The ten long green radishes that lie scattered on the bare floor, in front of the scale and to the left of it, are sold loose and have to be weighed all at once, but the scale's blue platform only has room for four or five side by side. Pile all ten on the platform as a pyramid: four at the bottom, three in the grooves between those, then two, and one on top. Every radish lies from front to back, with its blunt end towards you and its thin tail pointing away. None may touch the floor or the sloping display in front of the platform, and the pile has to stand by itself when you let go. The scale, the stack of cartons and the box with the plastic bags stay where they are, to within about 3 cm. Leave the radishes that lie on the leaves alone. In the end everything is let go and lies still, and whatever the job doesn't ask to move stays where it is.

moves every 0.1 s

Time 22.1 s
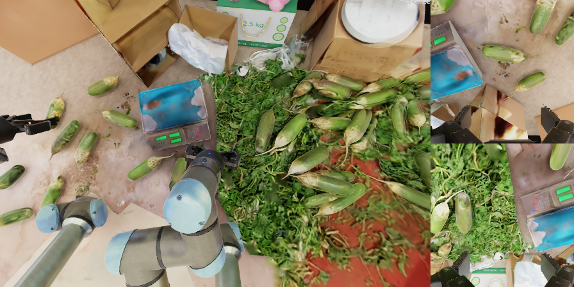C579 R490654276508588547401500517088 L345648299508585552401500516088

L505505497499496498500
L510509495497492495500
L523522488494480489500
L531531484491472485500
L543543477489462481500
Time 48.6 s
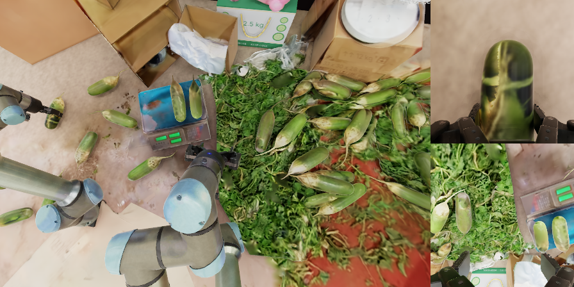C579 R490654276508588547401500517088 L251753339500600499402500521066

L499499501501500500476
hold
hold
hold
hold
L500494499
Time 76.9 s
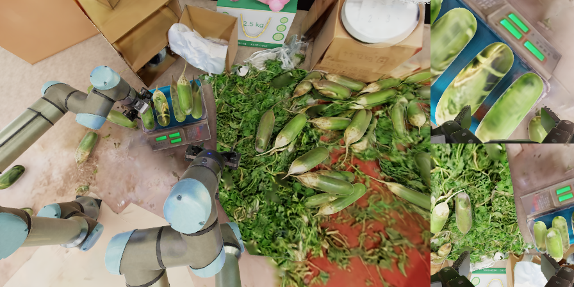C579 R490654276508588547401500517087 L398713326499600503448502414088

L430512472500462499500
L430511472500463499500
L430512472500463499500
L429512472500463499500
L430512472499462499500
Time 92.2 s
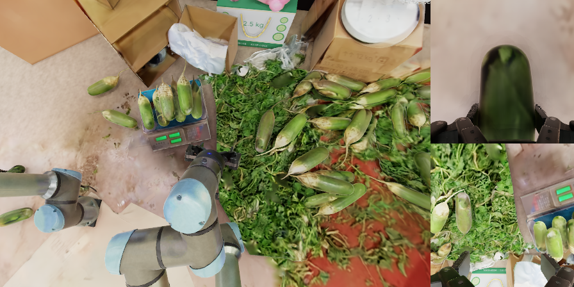C579 R490654276508588547401500517087 L202753249500600500570500428069

L499498500500500500475
L498499500
hold
hold
hold
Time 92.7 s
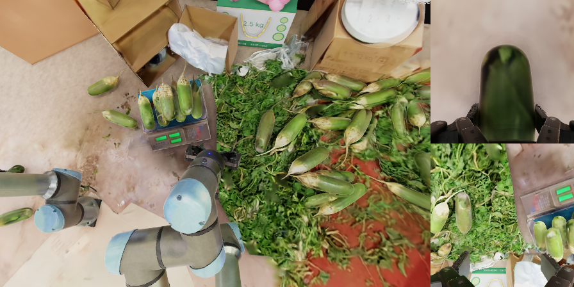C579 R490654276508588547401500517087 L201753249500600500570500428069

hold
L500494500
L500488500
L501472500
L501462501
L511455505500503501490
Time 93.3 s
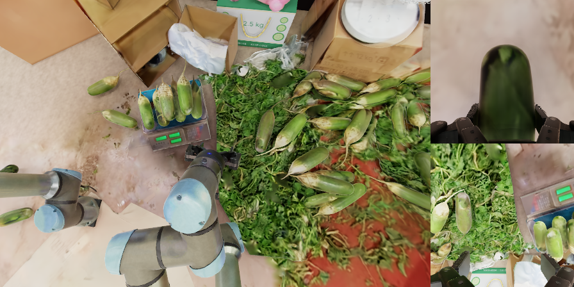C579 R490654276508588547401500517087 L202742249500600500569500428069

L521457509500506501490
L541465517500512500490
L554475522500516500490
L567485528500519500490
L571488530501520500490
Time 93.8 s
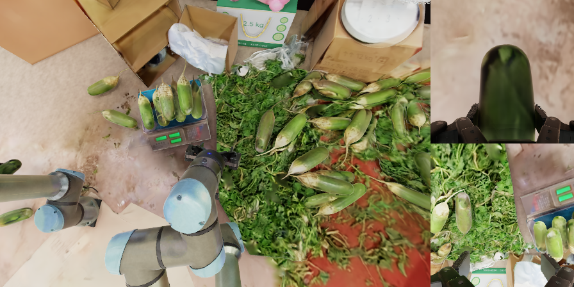C579 R490654276508588547401500517087 L222729258500600500552500415069

L574490531501521500490
L574490530500522500490
L574490530500522500490
L574491530500521500490
L574491530501521500490
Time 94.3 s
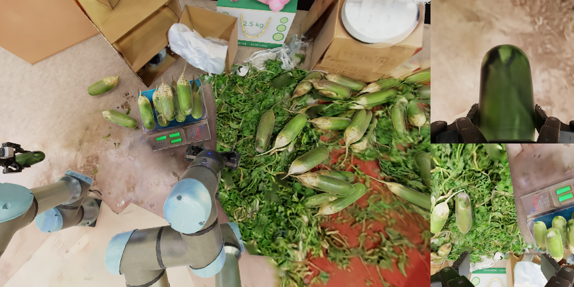C579 R490654276508588547401500517087 L256725273500600501521501402069

L574491530500521500490
L574490530500521500490
L574490530500521501490
L573490530501521501490
L573490530500521501490
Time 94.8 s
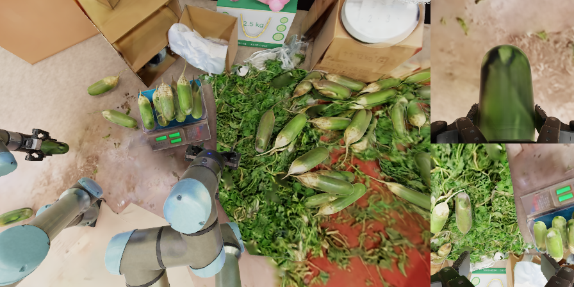C579 R490654276508588547401500517087 L289720287499600502488502401069

L573490530500521500490
L573489530500521500490
L573490529500522500490
L574490530500521501490
L574490530500521501490
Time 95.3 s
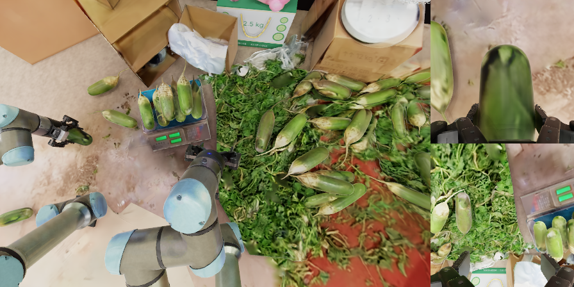C579 R490654276508588547401500517087 L322715301499600502455501410069

L573490530501521501490
L573490530500522500490
L573490530500521501490
L573490530500521501490
L573491529500521501490
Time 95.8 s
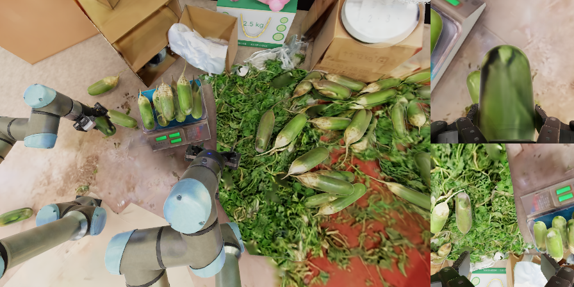C579 R490654276508588547401500517087 L355711315499600503428501430069

L573491530500522501490
L574490530500521501490
L573490529500521501490
L573490529500521501490
L566492526500519501490
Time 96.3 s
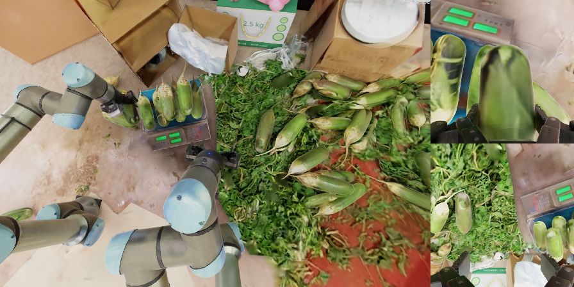C579 R490654276508588547401500517087 L388706329499600504409500458069

L559493523500517501490
L541496516500512500490
L529497511500509500490
L512499504500504500490
L506499501
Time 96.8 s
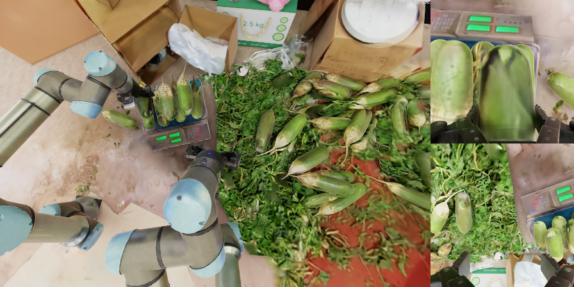C579 R490654276508588547401500517087 L403704335499600504404500472069

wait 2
L500505499
L500510499
L500522500
L500529500
L500531500
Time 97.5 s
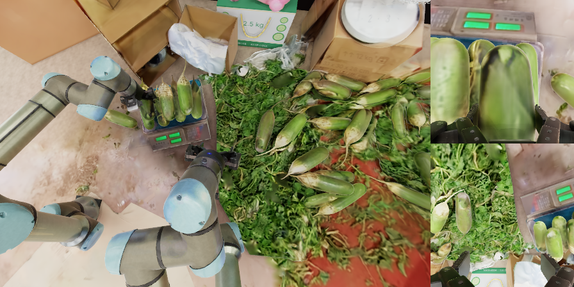C579 R490654276508588547401500517087 L403711335499600505404500472069

L500526499
L500517499
L500511499
L500505500
L500503500
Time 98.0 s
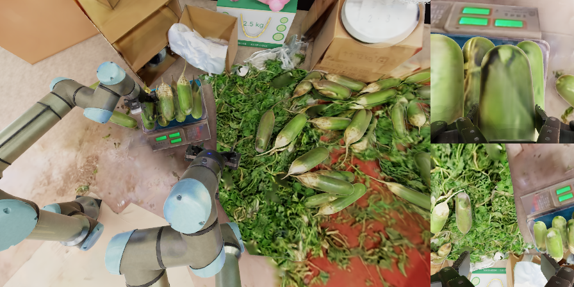C579 R490654276508588547401500517087 L403717335499600504404500472069

L500502499499500500514
L500502499500500500506
L500502499500500500506
hold
hold
